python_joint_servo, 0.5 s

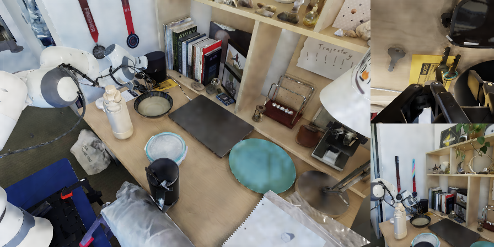R joints 38 70 -12 -58 -22 156 53, 777 441 35, 59 2 -81, -3 100 1, 39. Camera 273 -454 744, 44 53 -72, 77 -64 0
arm.servo_j([0.671, 1.220, -0.208, -1.013, -0.386, 2.717, 0.922])
arm.gripper.move(0.039)

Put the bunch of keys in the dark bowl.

arm.servo_j([0.673, 1.223, -0.218, -1.025, -0.392, 2.722, 0.933])
